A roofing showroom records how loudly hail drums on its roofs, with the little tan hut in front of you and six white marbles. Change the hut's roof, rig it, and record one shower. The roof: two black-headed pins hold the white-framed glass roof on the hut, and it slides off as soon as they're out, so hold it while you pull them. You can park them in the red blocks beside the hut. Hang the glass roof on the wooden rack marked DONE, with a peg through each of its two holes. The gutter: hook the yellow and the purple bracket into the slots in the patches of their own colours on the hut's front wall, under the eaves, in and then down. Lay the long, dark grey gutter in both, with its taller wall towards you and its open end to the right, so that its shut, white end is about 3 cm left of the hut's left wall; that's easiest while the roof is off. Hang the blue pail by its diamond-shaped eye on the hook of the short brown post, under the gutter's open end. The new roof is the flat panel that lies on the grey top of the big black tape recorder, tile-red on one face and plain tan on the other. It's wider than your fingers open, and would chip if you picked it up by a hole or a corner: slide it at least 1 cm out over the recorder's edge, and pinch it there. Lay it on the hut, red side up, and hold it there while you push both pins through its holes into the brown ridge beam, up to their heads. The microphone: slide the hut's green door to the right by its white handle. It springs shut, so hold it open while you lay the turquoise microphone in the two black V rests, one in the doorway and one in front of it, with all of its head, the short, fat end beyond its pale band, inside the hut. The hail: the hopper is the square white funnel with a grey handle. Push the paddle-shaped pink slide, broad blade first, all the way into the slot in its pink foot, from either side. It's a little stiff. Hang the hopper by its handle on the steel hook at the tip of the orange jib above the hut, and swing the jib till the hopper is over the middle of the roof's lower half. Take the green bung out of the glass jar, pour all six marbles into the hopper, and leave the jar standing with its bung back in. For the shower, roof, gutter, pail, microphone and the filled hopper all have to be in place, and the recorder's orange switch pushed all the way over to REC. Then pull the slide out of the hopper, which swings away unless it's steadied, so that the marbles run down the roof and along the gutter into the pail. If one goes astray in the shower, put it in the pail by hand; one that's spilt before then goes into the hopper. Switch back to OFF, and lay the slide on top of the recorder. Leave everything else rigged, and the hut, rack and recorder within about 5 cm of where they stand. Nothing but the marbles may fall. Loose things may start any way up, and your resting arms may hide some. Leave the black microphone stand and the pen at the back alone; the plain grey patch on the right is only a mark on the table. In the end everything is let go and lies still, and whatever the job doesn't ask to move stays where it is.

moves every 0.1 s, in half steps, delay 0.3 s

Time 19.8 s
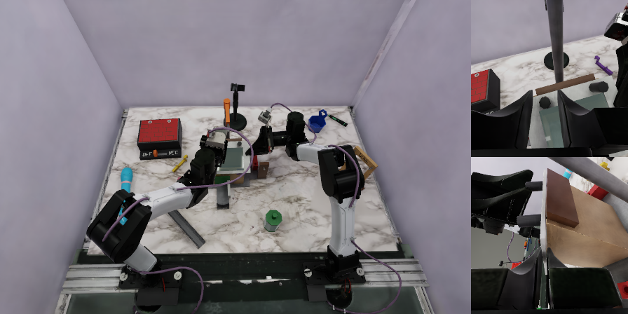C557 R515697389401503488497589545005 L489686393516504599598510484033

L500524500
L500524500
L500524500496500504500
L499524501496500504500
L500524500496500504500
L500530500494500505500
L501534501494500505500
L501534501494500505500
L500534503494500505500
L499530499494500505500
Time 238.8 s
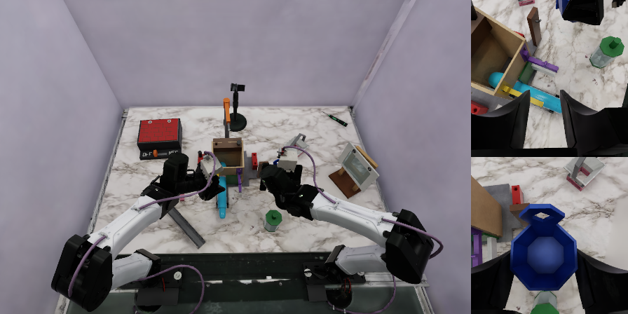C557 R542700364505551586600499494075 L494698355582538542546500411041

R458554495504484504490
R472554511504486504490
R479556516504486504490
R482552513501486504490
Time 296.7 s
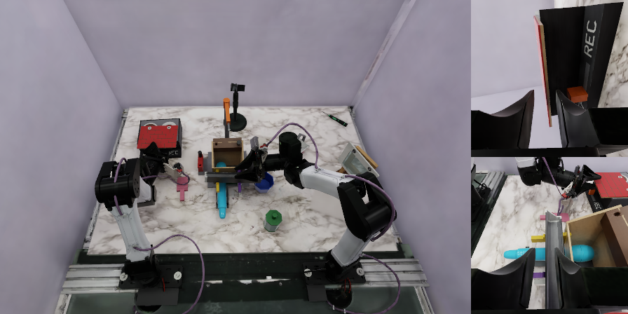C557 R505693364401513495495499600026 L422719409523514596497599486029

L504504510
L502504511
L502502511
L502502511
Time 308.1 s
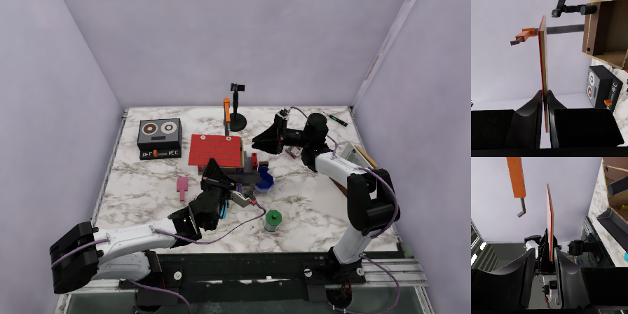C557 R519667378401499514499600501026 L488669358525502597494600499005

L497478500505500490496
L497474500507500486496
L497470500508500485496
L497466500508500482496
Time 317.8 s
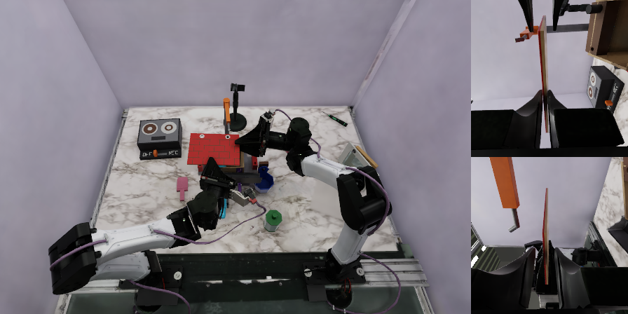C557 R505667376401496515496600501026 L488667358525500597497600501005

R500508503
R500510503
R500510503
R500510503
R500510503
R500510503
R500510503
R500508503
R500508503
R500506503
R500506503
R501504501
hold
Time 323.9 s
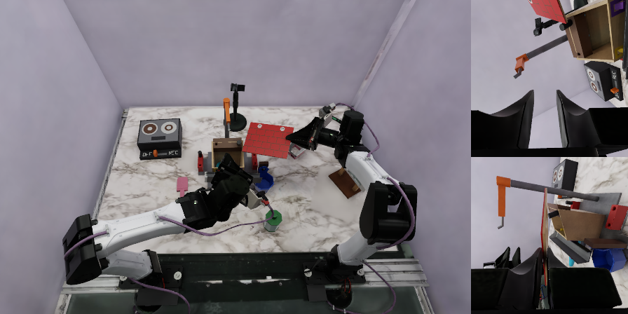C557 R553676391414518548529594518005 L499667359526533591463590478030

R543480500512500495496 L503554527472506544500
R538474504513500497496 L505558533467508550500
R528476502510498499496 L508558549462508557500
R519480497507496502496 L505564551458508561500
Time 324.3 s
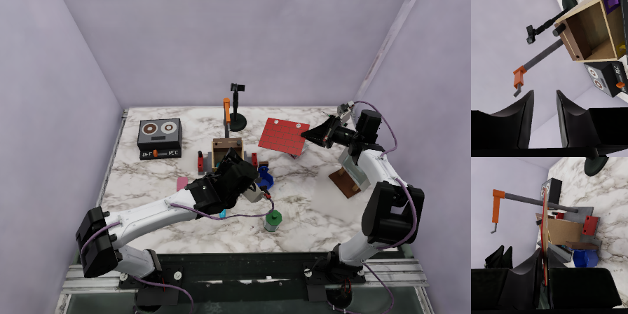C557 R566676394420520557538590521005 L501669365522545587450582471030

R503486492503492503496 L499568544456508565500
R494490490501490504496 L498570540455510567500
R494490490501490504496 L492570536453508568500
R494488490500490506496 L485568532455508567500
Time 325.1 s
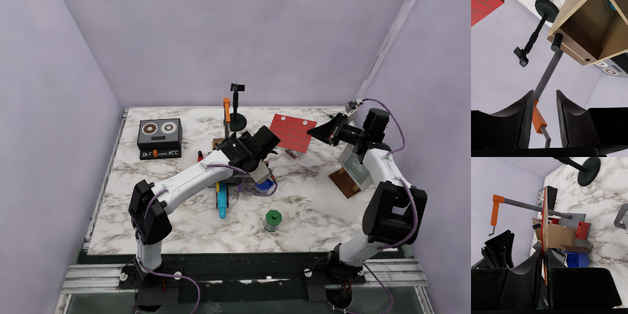C557 R571674396423520560542588524005 L508672384503570572423547457030

R492486488500490506496 L489544502480502526500
R492486488500490506496 L488542505481500524500
R492486488500490506496 L490544504482500522500
R492486488500490506496 L491542505482500522500
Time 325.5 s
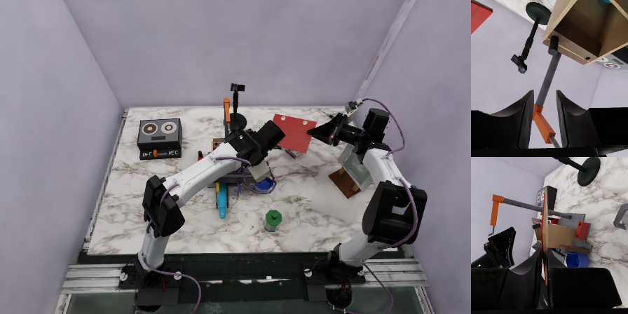C557 R571674396423520560542588524005 L509674386496574567418536456030

R492486488500490506496 L490544504482500522500
R494488490501492504496 L486542499483500520500
R496492493500494503496 L481544493483500520500
R498498494 L479544489485500519500
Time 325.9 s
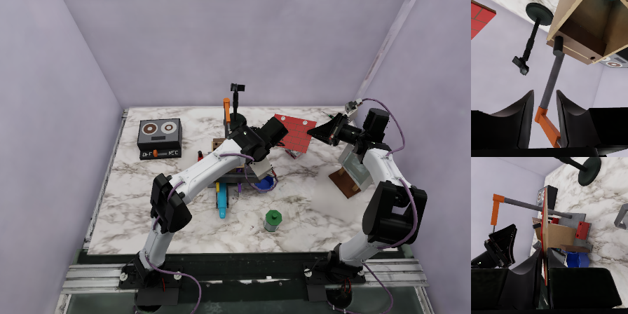C557 R570673396422519559541588525005 L511674389495575566417534456030

L481542490486500518500
L482540492486500518500
L482540492486500518500
L482540492486500518500
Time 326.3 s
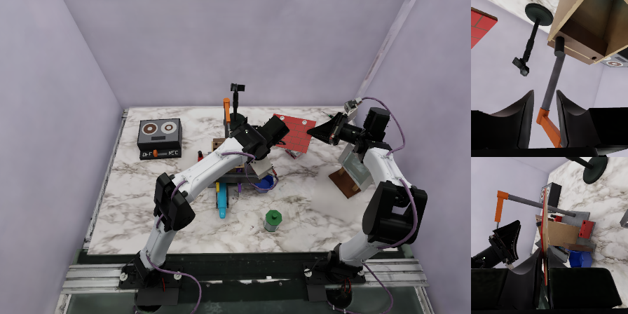C557 R570672395420518558539588527005 L510674389494575566417532455030

L482540492486500518500
L482542492486500518500
L483538493486500515500
L486532493489500512500
L489524494492500509500
L492522494493500507500
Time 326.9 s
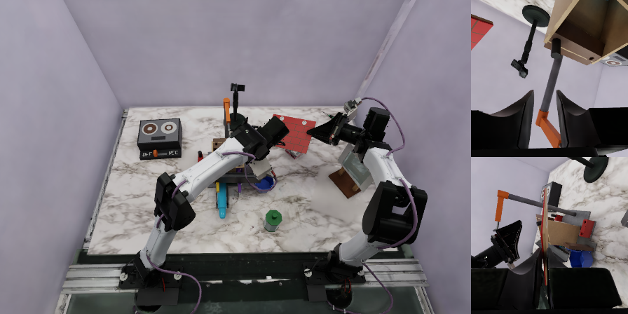C557 R569672395420518557539588526005 L510676389492576564416529455030

L492522494493500507500
L492522494493500507500
L492522494494500508500
L492522494494500508500
L493520495494500508500
L493518495495500507500
L493518495495500507500
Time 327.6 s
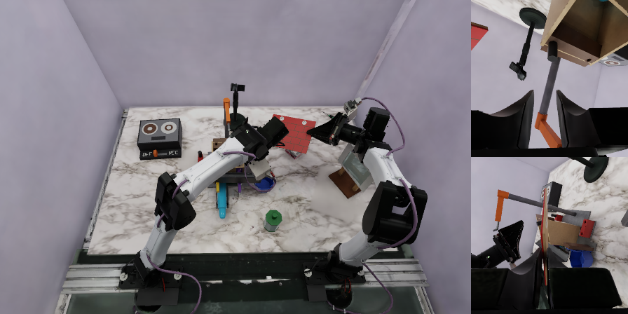C557 R569672395420518557539588526005 L509677389491577563415527454030

L495516497495500507500
L495516497494500505500
L495516497494500505500
L495516497496500504500
L496514498
L496514498
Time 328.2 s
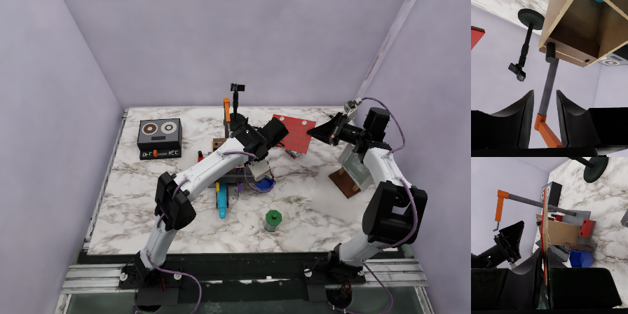C557 R570672395420518557539588526005 L509677389490578562415526454030

L495532507496500504500
L495550515493500504500
L494562521493500504500
L500560524
L504554523496500498500
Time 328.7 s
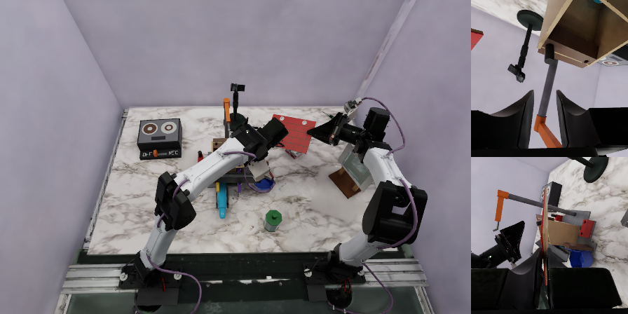C557 R570672395420518557539588526005 L508679389489578561415525454030

L509542516
L509536513
L505532512
L504534510496502501500
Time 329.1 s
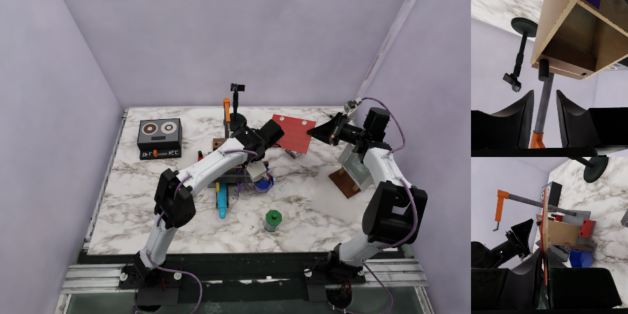C557 R570672395420518557539588526005 L507686392488580559415523453030

L501536510
L501536510
L502536509
L502532506
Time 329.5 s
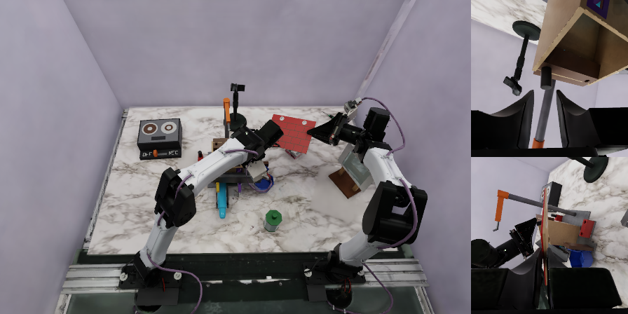C557 R570672395420518557539588526005 L507688393489580559415523453030

L502526506
L501522504
L501520501
L501520501
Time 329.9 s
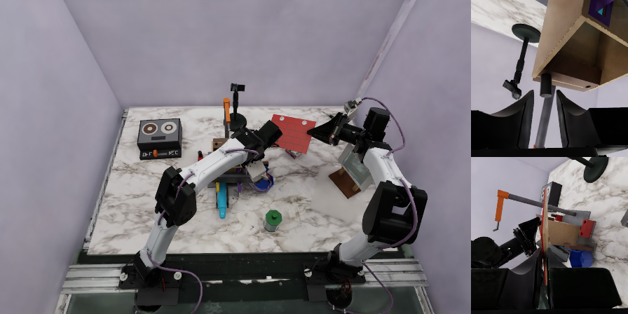C557 R570672395420518557539588526005 L507690394489580559415523453030

L500520500
L500520500
L500520500
L500518500
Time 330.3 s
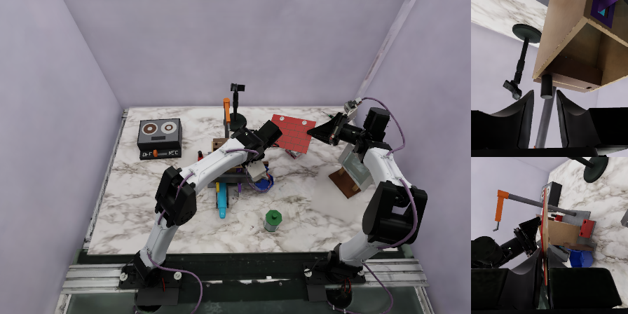C557 R570672395420518557539588526005 L508691395490580559415523453030

L500520500
L500520500
L500520500
L500518500
L500520500
L500518500
L500514500
L500512500
L500512500
L500512500
L500512500
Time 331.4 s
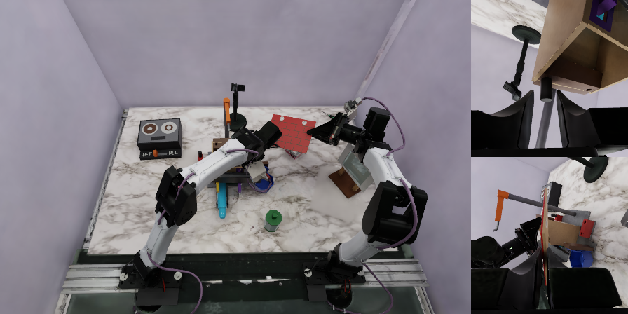C557 R570672395420518557539588526005 L508692395489580558415523453030

L500510500
L500508500
L500504500
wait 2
L497500500499500499470
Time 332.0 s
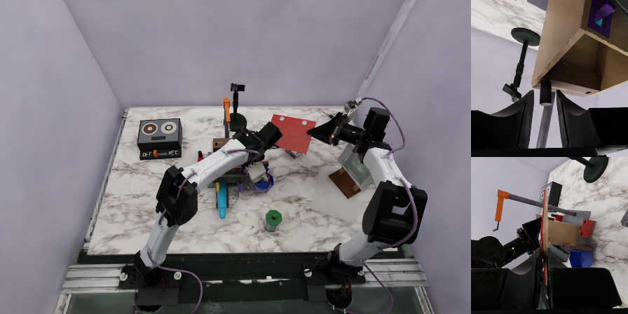C557 R570672395420518557539588526005 L508693395489581558415522453030

L499500499499500499470
L499500499500500500482
L497498500500500500485
L497500500500498500485
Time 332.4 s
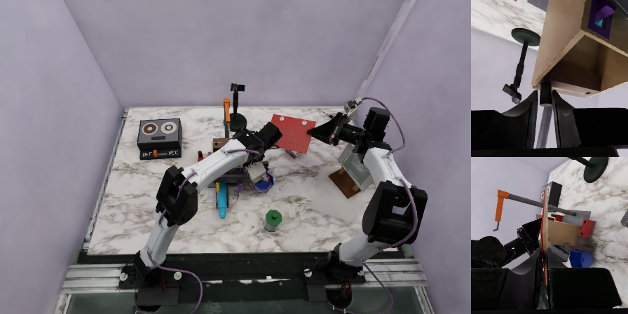C557 R570672395420518557539588526005 L508693395489581558415522453017

L499500499500500500485
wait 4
L498482491
L498464486
L496452480
L495440473
R472508495504486507496 L495420470506496498490
R443516489508472515496 L495400467513494497490
R445518490508474515496 L495408473513494497490
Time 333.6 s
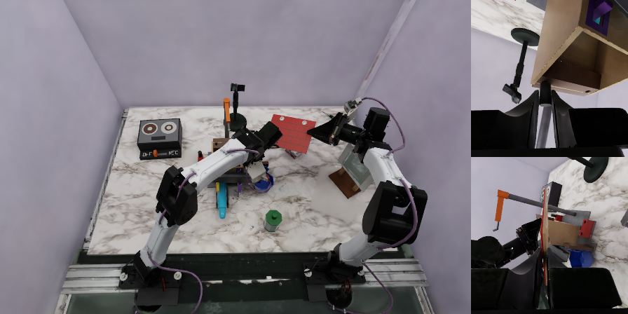C557 R570672395420518557539588526005 L508692394489581557414521453015

R426528483506466516496 L489406467521494500490
R418526482507462517496 L483406459525494504490
R406524481509458519496 L483402454528496505490
R398528478507456520496 L487398452528496502490
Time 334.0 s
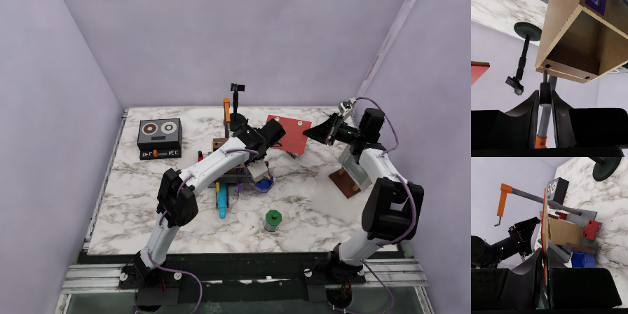C557 R565674394415513551533589532005 L509686392489581558414522453015

R396526479506460519496 L485414465523496501490
R399520482507464517496 L481434479518494500490
R423510485508474512496 L481452487513494499490
R424504495509482510496 L481456490511494498490
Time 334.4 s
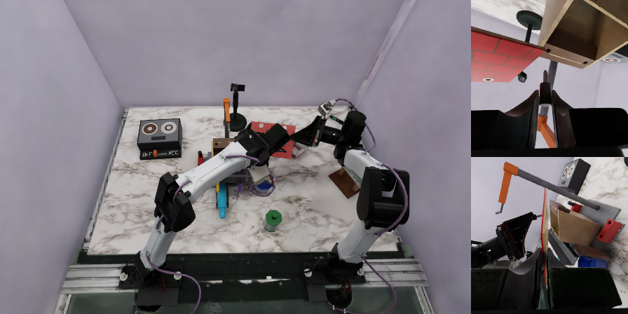C557 R552679393406504533518590540005 L510678386488575565413523456015

R422496508511490509496 L482454489510494496490
R428492515511496509496 L484454490510494496490
R417496515505498509496 L485454489510494496490
R413498513499500508496 L485456489509496495490
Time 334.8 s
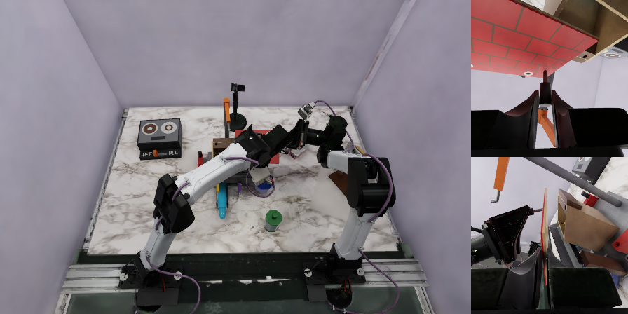C557 R540683391402498518506589545005 L509677386487574566413523457015

R428496515498504507496 L486456491509496495490
R427496511498504507496 L488456489509496495490
R436496509499504508496 L488456489509496495490
R437494510501504507496 L488456489509496495490
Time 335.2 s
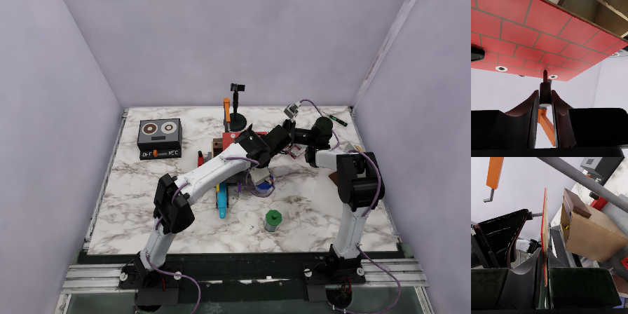C557 R528684391401496510501588548005 L509677386486573566413523456015

R441494509501502507496 L488456489509496495490
R458502510498506504496 L488456489509496495490
R474508515496508504496 L488456489509496495490
R483512517496510504496 L489458491509498495490
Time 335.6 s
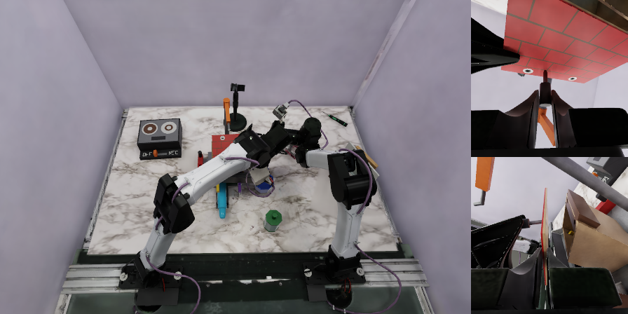C557 R520685390400495506498588548005 L509677386485573566413522456015

R485518519493510504496 L493460493509498495490
R483518517493510504496 L496470496506500495490
R485516516493510504496 L500486497
R484514515494510502496 L501492499
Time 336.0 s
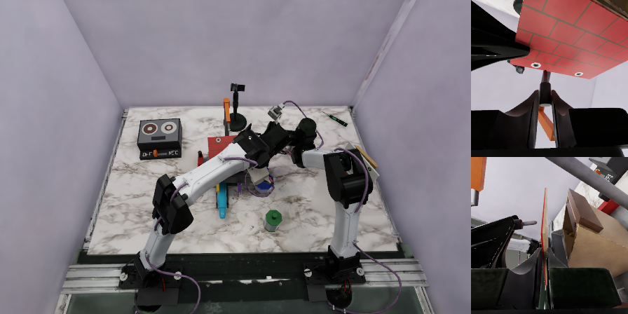C557 R517687389400495504497588547005 L508674385485572567414524455015

R484508515496510504496 L503494500
R484504512496510504496 L503494500
R484502512496510504496 L503494500
R484500512496510504496 L503494500
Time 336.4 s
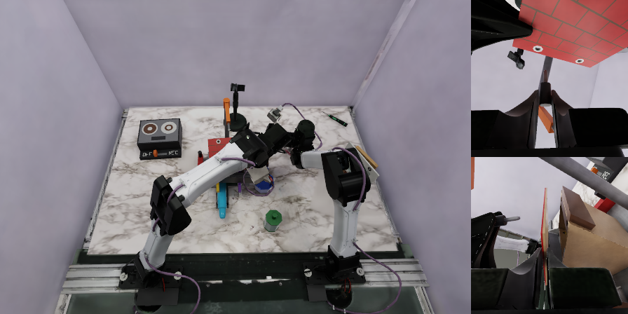C557 R517689390400495505498589546005 L507672384486572568414525456015

R484500512496510504496 L503494500
R484500512496510504496 L503494500
R484500512496510504496 L503494500
R484500512496510504496 L501494501
R485502510496510504496 L500494500
R487502509496508501496
R491502508496506501496
